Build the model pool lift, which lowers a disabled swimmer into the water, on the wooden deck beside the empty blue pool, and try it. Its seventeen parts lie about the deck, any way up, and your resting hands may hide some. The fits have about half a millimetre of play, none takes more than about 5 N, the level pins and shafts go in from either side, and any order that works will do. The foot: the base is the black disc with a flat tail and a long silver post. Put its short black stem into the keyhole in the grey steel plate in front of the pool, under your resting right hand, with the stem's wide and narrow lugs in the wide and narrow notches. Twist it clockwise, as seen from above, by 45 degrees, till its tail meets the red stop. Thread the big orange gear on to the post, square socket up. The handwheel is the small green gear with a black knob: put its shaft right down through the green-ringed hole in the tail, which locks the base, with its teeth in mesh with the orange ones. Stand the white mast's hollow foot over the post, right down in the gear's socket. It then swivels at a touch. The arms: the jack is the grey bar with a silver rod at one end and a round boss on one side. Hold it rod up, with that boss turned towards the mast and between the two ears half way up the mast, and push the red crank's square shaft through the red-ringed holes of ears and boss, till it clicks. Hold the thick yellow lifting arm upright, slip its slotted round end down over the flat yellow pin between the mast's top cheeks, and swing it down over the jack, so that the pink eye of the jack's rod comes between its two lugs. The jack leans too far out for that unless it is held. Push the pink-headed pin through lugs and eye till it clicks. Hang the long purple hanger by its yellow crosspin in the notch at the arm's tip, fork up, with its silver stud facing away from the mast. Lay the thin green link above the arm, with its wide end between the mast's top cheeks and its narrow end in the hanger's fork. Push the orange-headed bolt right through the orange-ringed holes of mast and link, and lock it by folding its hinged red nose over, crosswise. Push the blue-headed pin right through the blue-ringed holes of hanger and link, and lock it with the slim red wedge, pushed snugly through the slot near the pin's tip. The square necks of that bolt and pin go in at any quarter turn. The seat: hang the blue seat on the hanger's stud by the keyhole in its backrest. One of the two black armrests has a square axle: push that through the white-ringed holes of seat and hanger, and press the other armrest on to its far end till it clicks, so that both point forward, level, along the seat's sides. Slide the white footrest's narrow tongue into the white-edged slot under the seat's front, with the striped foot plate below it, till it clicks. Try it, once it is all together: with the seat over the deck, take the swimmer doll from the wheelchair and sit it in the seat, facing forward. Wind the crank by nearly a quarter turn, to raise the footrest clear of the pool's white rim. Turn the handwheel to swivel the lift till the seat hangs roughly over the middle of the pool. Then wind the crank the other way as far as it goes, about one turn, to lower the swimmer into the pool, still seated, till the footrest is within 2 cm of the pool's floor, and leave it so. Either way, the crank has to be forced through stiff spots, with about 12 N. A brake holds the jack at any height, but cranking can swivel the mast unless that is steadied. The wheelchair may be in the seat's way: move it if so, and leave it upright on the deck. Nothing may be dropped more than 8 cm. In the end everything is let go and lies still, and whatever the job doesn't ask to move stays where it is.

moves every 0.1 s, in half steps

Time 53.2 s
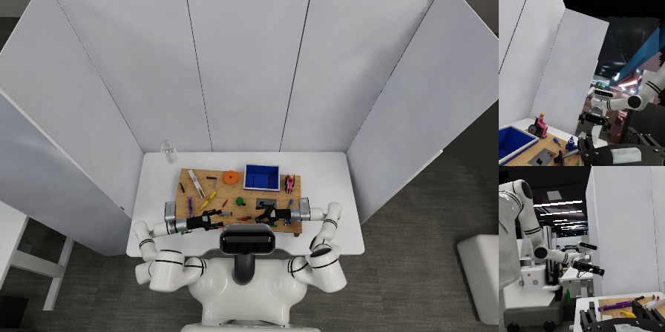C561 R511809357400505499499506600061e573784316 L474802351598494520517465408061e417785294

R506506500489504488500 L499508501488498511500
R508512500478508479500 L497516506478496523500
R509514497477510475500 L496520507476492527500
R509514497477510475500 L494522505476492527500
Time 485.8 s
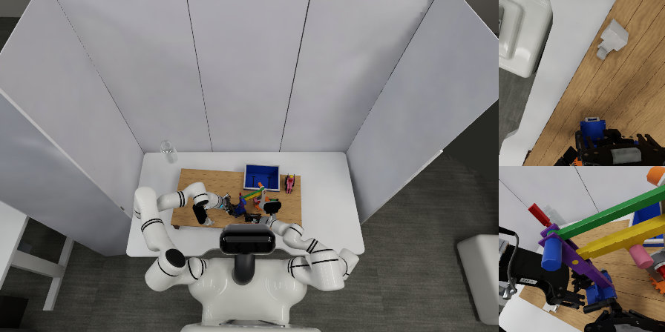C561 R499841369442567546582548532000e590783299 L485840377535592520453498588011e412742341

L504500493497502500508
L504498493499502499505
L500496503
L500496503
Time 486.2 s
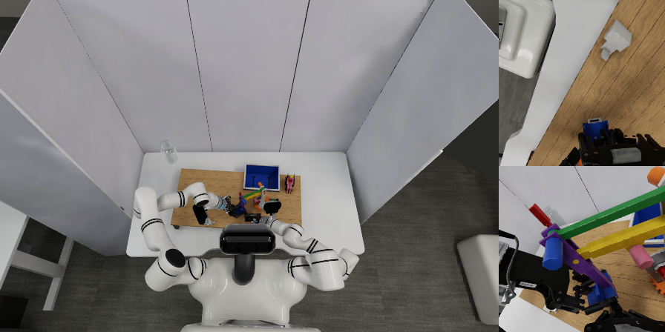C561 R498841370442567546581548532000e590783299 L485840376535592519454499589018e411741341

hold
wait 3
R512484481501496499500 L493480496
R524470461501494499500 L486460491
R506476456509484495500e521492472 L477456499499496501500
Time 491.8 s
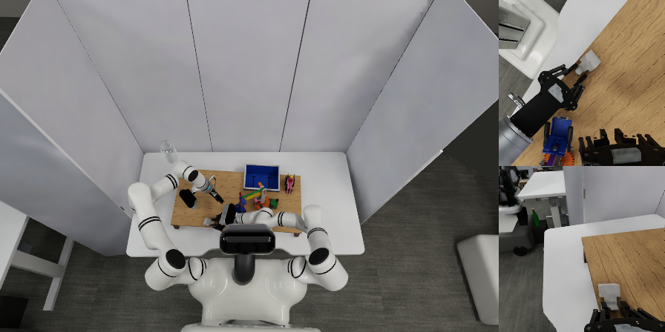C561 R459852362429569514519499598025e564770337 L467830386528596509436512576018e410734341

R489508500
R493504498
R494502500500500500490
R494502500500498500490
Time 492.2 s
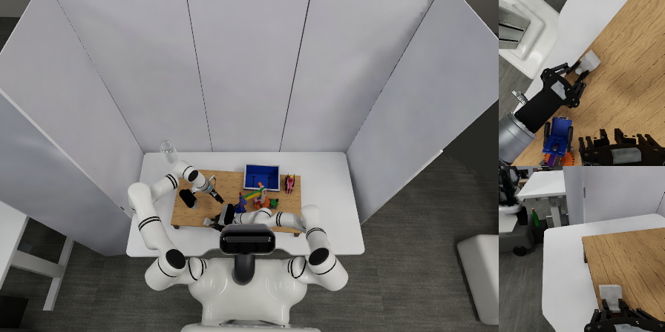C561 R458853362429569514519499598019e562770337 L467830386528596509436512576018e410734341

R496500498500498500478
R499500499499502501483
R500500500500500500487
R499500499500500500487
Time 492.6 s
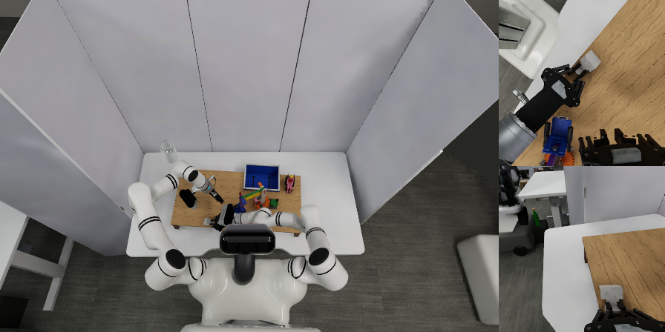C561 R458854362429569514519500598013e562770337 L467830386528596509436512576018e410734341

R499500499500500500487
hold
hold
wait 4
R503470497
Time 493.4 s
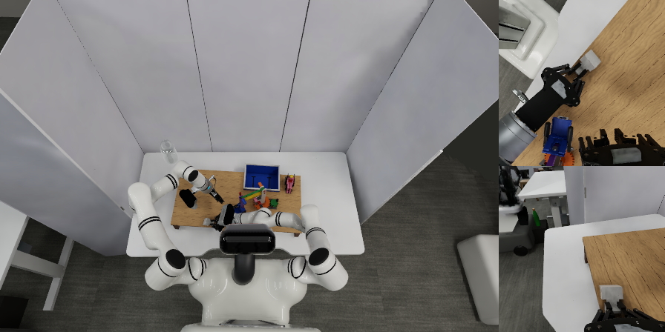C561 R458853361429569513519501598013e563770337 L467830386528596509436512576018e410734341

R507442493
R528450480503500500490
R548476464500502500490
R555486457497502500490
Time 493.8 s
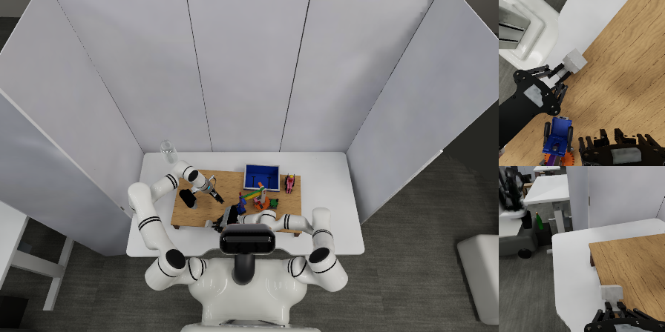C561 R463844355428568513519501598013e573771334 L467830386528596509436512576018e410734341

R556480469487512507490
R559478478477520513490
R557480488474522513490
R551480493474522513490e559494467
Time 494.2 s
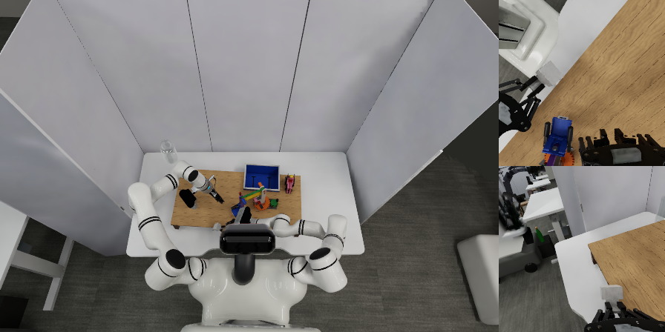C561 R473839350424564512530518594013e586771327 L467830386528596509436512576018e410734341

R547478497473524515490e553492469
R545480499471524513490
R542480502473522515490
R541480503473522515490
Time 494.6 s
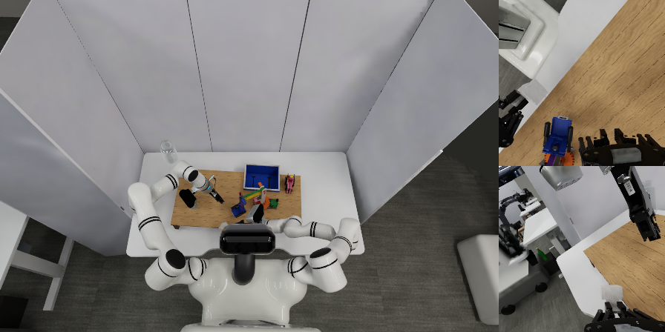C561 R481834349419557512541541582013e596768323 L467830386528596509436512576018e410734341

R544480506474524513490e542480477
R541480503474524513490e540492460
R541480500470524514490
R541480503470524514490
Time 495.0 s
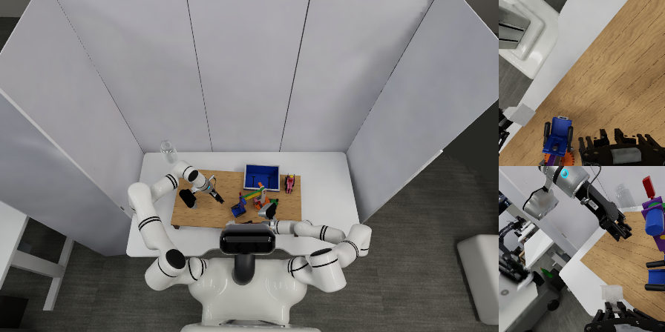C561 R488829350415551515547559565013e603766315 L467830386528596509436512576018e410734341

R540482499470524514490
R540482496473522515490
R540482496473522515490
R540482496470522514490
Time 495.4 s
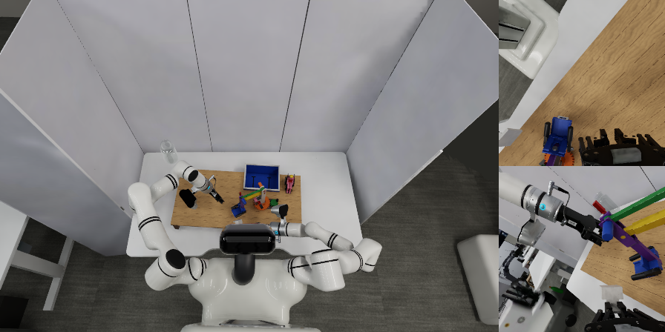C561 R496825349413545519549575544013e607767303 L467830386528596509436512576018e410734341

R538480497473522515490
R540480499473522515490
R540478499473522515490
R542476502473522515490
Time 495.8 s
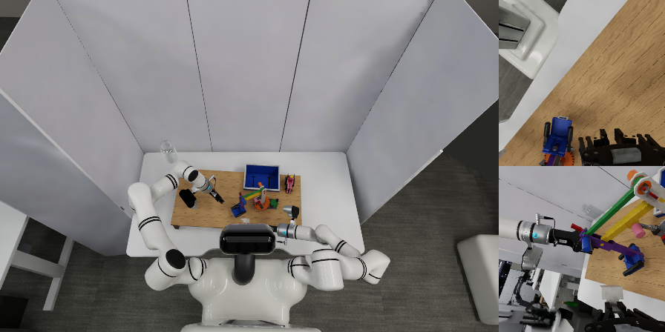C561 R503820349411540524545587521014e611765293 L467830386528596509436512576018e410734341

R544472503473522515490
R545468507471522513490
R550452516474520513490
R556440527478518512490
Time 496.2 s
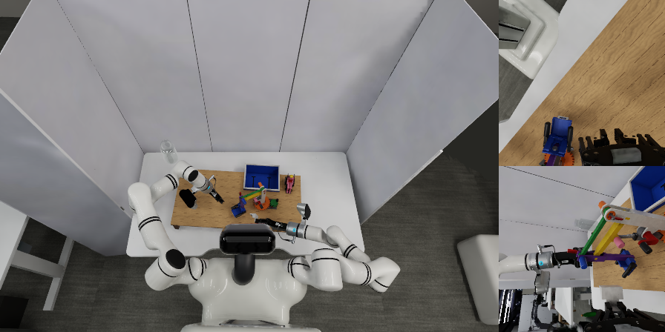C561 R513811352412535531536593497014e614760287 L467830386528596509436512576018e410734341

R547438533487510507490
R537442534
R526450531
R522460526
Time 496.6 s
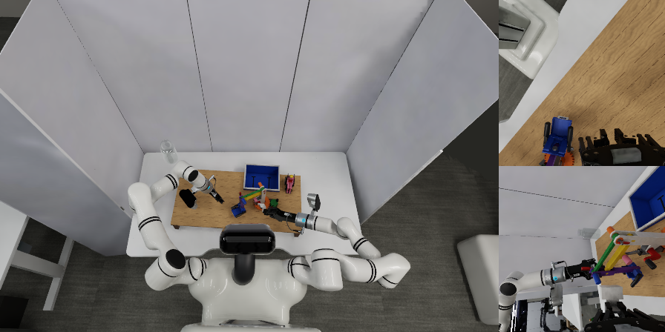C561 R520799359412535532534594492014e619752289 L467830386528596509436512576018e410734341

R511478515
R504494504
hold
hold
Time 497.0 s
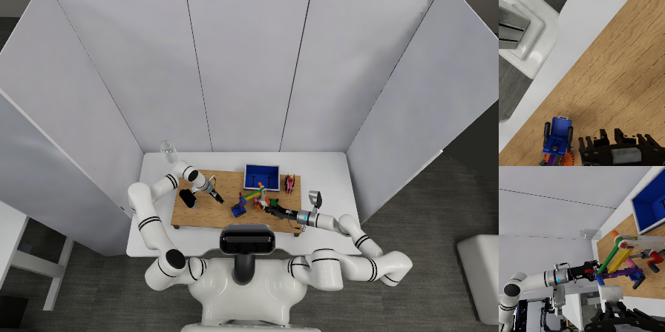C561 R520797360412535532534594492014e619750290 L467830386528596509436512576018e409733341

L509468495500492492526
L520436489501484480526
L524412491501478472517
L523406490500476470500
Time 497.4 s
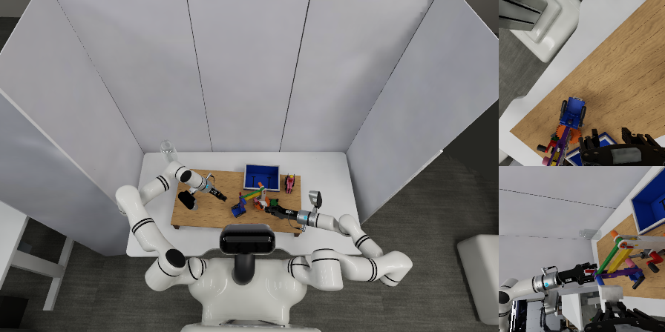C561 R520798360412535532534594492014e619750290 L472817383541590512430522568043e402729336

L524408488498476469500
L524412488498476469500
L525428485495478469500
L526438487494480467500e465512459
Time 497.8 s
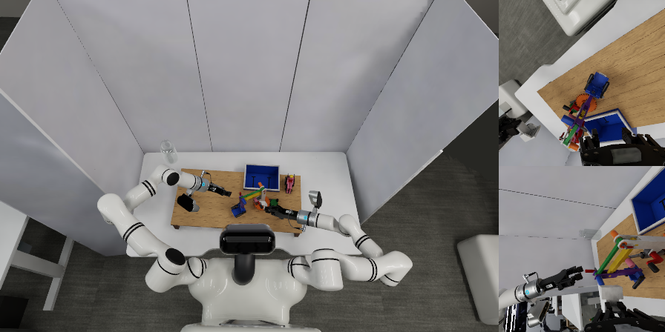C561 R520798360412535532534594492014e619750290 L478800381558579518428540556043e394725327

L526450484490480466500e469524461
L526456484490482466500
L529464484490482466500
L529468484490482466500
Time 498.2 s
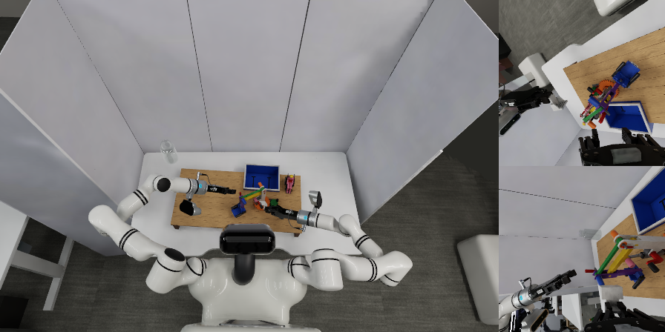C561 R520798360412535532534594492014e619750290 L484791378573564522434561544043e389731320

L530474483487484466500
L529476484487486466500
L530478483487486463500
L530480483487486463500
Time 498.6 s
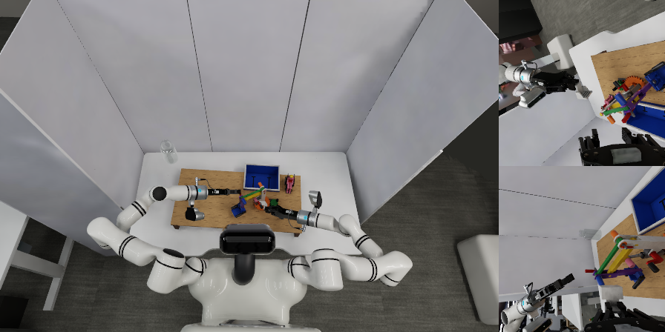C561 R520798360412535532534594492014e619750290 L490786374585546525448579532043e387742312

L530482483486486464500
L532484484486486464500
L532488484487488463500
L530492483487488463500
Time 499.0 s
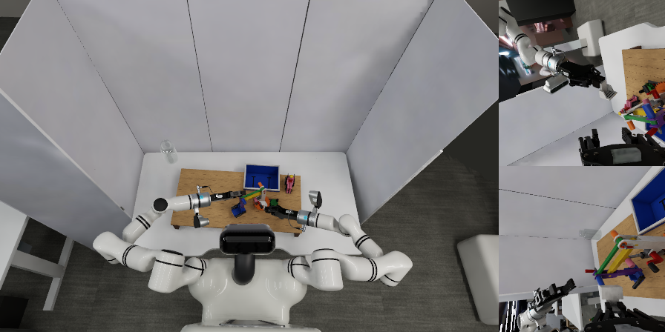C561 R520798360412535532534594492014e619750290 L497783371592526530468592520043e389756303

L529498484484490463500
L529504487484490463500
L530512486484492463500
L532518481483494461500
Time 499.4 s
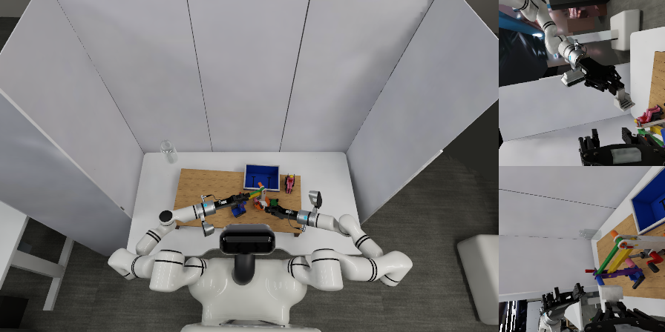C561 R520798360412535532534594492014e619750290 L503785368594505534492599509043e399772294

L532530481483496461500e586576458
L532538481484498460500
L520520489491500476500
L519514491492502480500
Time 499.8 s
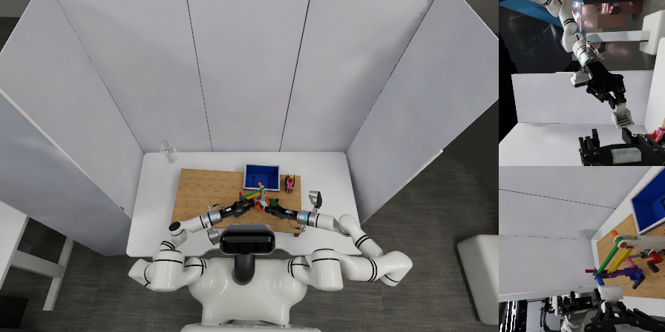C561 R520798360412535532534594492014e619750290 L507792365593488535513599500043e414784289

L514524492492502480500
L519526491492502480500
L514514495495502483500
L512510495495500486500
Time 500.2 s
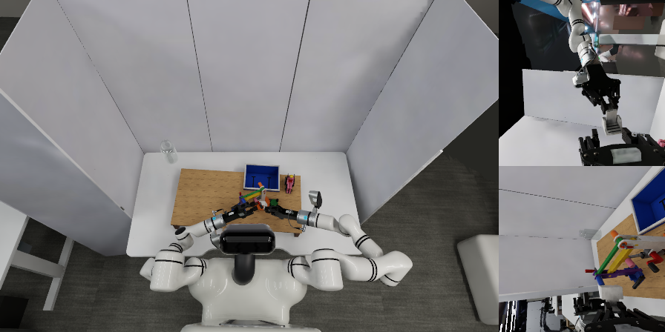C561 R520798360412535532534594492014e619750290 L510798363591479535524597495043e422787291

L510508496498500489500
L507508496499500490500
L507504499497502491500e506500521
L507504499499502493500e503498521
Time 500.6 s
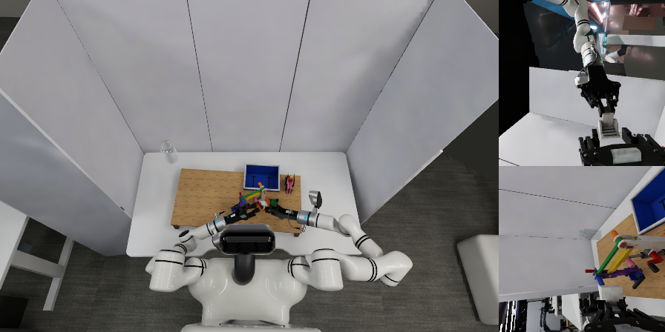C561 R520798360412535532534594492014e619750290 L511800363590474536531595493043e426788294

L503506500499500493500
L506508497497500494500
L506502497
hold
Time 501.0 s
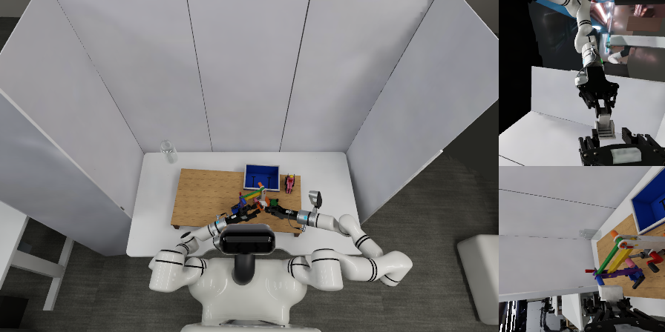C561 R520798360412535532534594492014e619750290 L512802362589472536533594492043e428788296

hold
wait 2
L512494508500500497500
L522492512
L524490508
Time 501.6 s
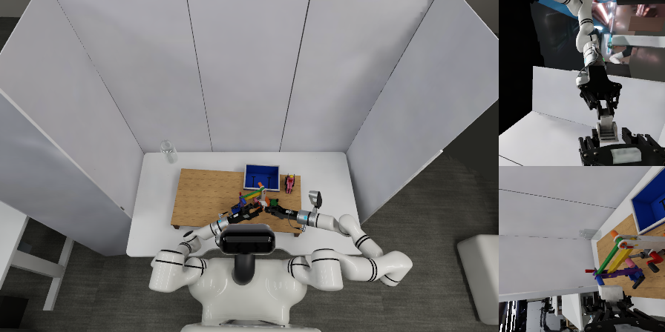C561 R520798360412535532534594492014e619750290 L515800363589470536534594492043e430789297

L518494508
L517494506
L515496505
L511496503e495496513
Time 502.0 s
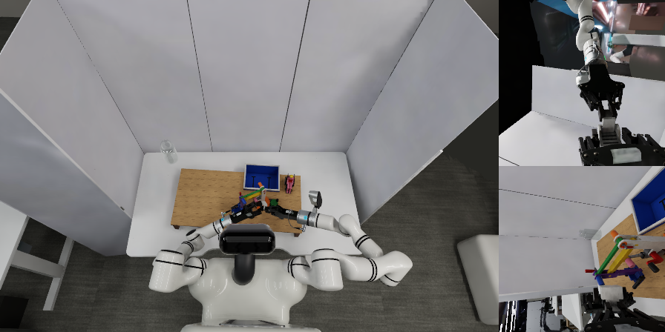C561 R520798360412535532534594492014e619750290 L518799365588470536535594492043e431789298

L511496503e494496511
L508496506
L510498505
L508498500499502499491
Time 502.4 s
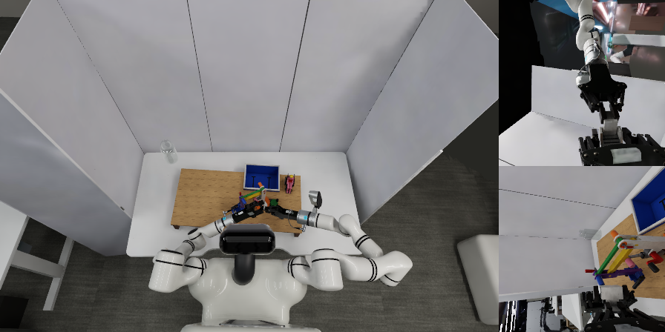C561 R520798360412535532534594492014e619750290 L520799366589470536535594492042e430788299

L504500502499500499491
L500500500500500500460
L500500500500500500464
L500500500500500500467
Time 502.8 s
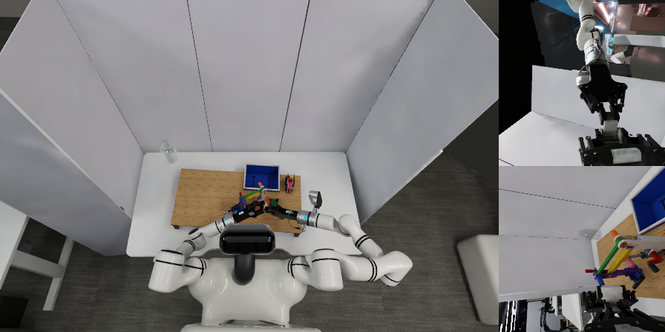C561 R520798360412535532534594492014e619750290 L520799366588470536535593492033e431788300

L500500500500500500467
L500500500500500500467
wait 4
R500502500500500500514
R500502500500500500508
R501500499500500500506
R503500497
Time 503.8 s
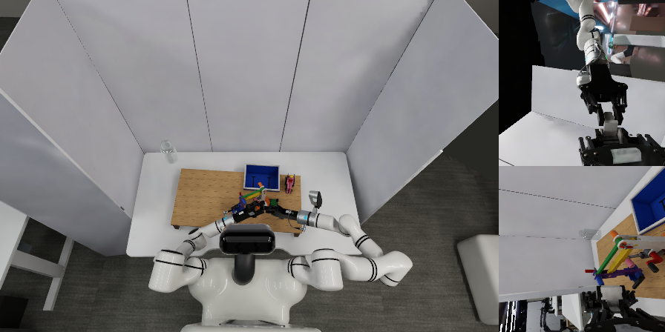C561 R521798360412535532534594492022e619750290 L520799366588470536535593492033e431788300

R517494492
R529488490
R530490491
R526494492
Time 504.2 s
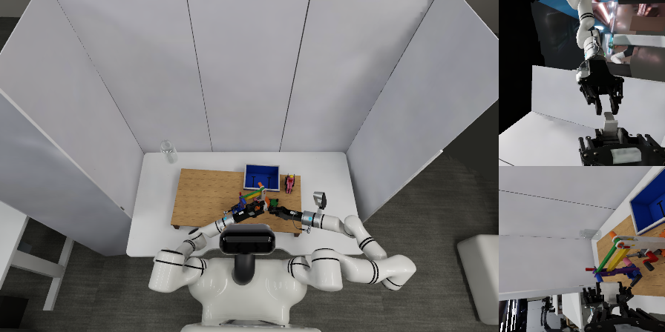C561 R525796358412535531534594493022e620748287 L520799366588470536535593492033e431788300

R521494494
R517496495
R513496496
R513496496
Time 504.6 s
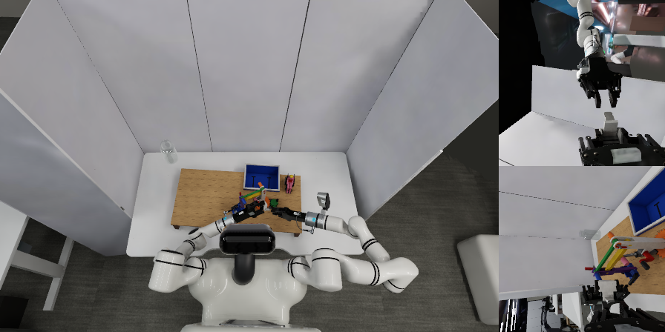C561 R528795357412535531534594492022e620746285 L520799366588470536535593492033e431788300

R513496496
R513496496
R511496498
R507498499
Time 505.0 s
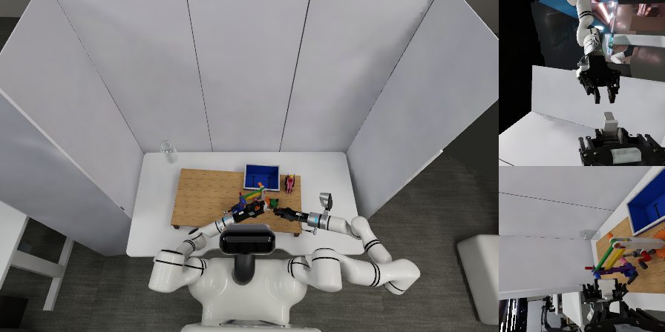C561 R530794356412535531534594492022e621745283 L520799366588470536535593492033e431788299

hold
hold
hold
L475516493487498501490
L450532487476496501490
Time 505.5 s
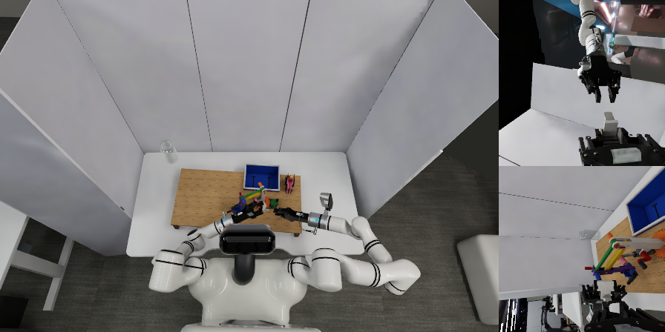C561 R530794356412535532534594492022e621745283 L517800365588472538535593486033e429788297

L455532490481496504490
R488522492503494497500 L458530490482496501490
R475546482507486496500 L448534485476496501490
R471546481509486497500 L447538487476496501490
